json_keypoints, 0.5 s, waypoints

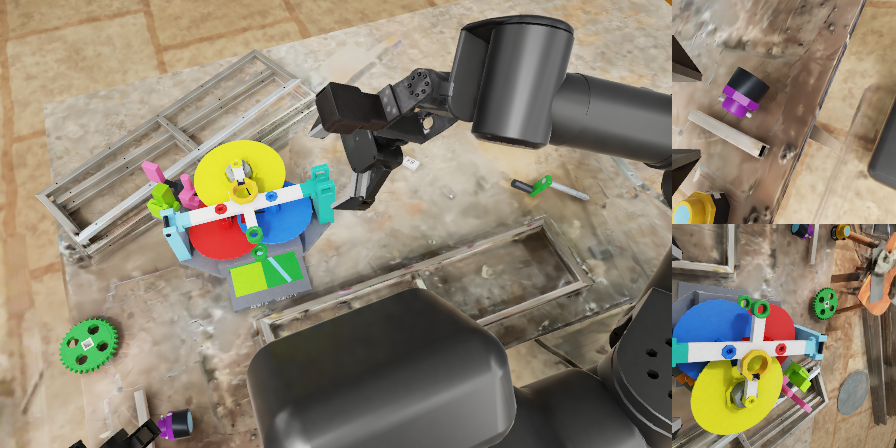R 412 -84 316, 25 62 -74, 96 -7 26, 104. L 205 280 104, 41 -11 -91, -32 91 -25, 52. Camera 12 44 877, 48 -18 -86, -35 -94 0
{"right": {"points": [382.9, -159.0, 404.8, 352.9, -79.9, 299.5, 472.1, -88.4, 331.9]}, "left": {"points": [155.7, 293.1, 212.4, 193.7, 312.9, 94.7, 216.4, 247.3, 112.9]}}

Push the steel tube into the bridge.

{"right": {"points": [358.2, -186.4, 399.9, 341.9, -84.4, 312.5, 458.1, -126.8, 330.7]}, "left": {"points": [126.2, 293.2, 177.0, 178.1, 324.8, 67.6, 185.7, 254.6, 73.9]}}
